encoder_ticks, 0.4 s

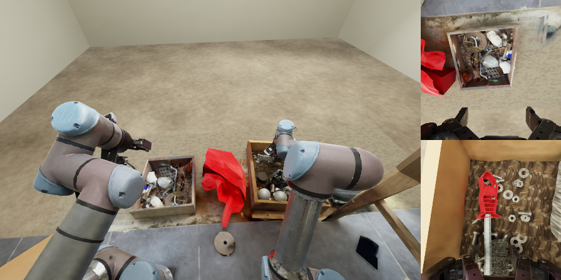R joints 79 -57 98 -139 -94 -103, 673 -312 20, 13 -8 -99, -99 -4 -12, 53. L joints 73 -126 111 -102 -81 -16, 375 370 423, 48 1 -88, -3 100 0, 87. Camera -47 60 922, 69 4 -72, 4 -100 -2
2945,1398,3164,468,978,880,53,2879,617,3311,887,1124,1869,87

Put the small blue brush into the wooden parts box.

2945,1336,3131,564,978,880,34,2879,617,3311,887,1124,1869,87
